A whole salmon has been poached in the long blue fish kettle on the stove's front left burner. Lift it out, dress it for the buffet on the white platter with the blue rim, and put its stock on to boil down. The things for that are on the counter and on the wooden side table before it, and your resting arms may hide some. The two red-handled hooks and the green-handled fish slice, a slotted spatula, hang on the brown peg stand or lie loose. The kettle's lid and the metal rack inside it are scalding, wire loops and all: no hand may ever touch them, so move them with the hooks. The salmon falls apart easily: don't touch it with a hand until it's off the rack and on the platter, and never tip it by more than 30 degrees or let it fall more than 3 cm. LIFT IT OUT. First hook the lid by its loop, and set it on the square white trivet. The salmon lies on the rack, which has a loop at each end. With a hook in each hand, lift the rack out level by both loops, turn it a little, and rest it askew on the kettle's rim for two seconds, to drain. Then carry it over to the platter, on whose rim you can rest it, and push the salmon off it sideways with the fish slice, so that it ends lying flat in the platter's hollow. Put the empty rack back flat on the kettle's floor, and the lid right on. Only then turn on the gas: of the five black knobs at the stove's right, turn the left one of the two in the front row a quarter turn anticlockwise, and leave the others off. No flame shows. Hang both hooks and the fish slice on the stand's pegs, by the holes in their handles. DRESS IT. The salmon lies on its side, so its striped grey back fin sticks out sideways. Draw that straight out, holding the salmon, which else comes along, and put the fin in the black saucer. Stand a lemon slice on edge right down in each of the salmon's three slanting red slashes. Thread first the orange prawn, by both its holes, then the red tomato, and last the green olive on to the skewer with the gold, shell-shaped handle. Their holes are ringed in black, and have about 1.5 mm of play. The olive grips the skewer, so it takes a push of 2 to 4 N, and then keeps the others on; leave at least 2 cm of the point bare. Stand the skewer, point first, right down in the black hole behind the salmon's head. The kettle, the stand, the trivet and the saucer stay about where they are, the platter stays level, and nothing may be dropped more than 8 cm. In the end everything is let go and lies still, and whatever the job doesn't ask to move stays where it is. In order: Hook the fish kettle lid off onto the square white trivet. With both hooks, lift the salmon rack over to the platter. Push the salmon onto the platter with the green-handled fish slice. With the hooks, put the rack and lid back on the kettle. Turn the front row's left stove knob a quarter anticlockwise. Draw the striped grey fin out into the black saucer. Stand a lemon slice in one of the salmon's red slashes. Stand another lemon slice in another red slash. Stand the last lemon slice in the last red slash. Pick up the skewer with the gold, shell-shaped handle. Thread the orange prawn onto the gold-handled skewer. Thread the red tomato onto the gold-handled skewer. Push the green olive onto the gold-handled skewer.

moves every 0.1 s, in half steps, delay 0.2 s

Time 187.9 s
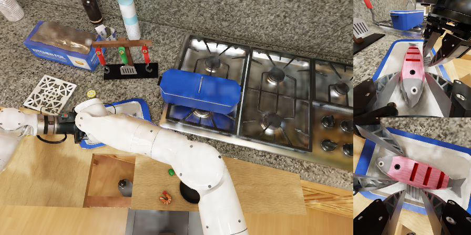C566 R432711323487597523587500550032e511630274 L420710332580557520524500403056e367641242

R498500498500500500494
R498500498500500500494
R498500498500500500494
R498500498500500500504
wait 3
R500500494498500500490
R499500490
R501500484
R503500478
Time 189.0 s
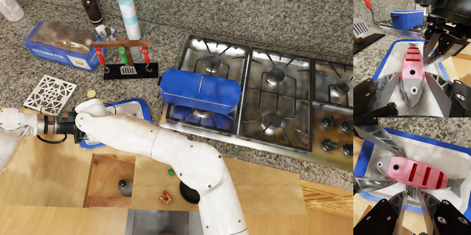C566 R433711323488597523587499549024e511630274 L420710332580557520524500403056e367641242

R501500474500498502495
R497500472
R497486472
R495474474e508496502
R493468480e506496500
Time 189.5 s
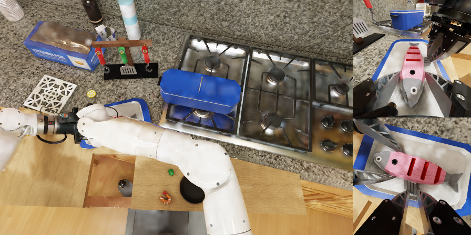C566 R435711321488596525588499548017e514629274 L420710331580557520524500403056e367641242

R500500500
R500500500
hold
R502494502
R504498504
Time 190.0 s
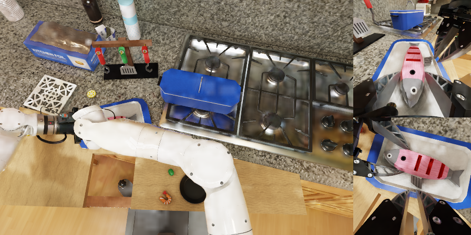C566 R433708316487596523587500549017e515629275 L419710331580557520524500403056e367641242

R504498504
R504496508500506500523
R503496512502510500523
R499494516502516500513
R497492516502520500500
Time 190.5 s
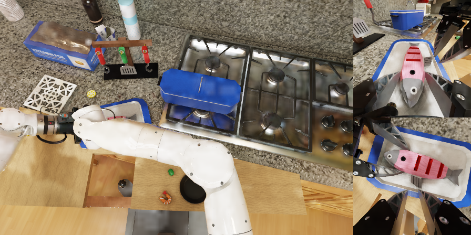C566 R433707316487596523588501548026e515629275 L419710331580557520524500403056e367641242

R499492522504522500500
R499492520504522500500
R499492520502520500500
R499492520502520500500e482514497
R501500520502516500500e486520497
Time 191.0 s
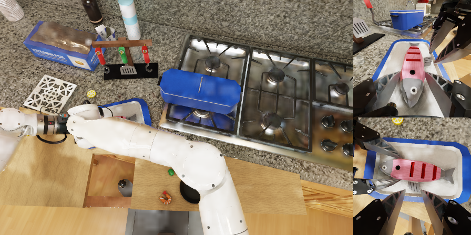C566 R432706320491596527595500531039e510629273 L419710331580557520524500403056e367641242

R499514512500510502500
R503518512
R502516508
R502512506
R502512506
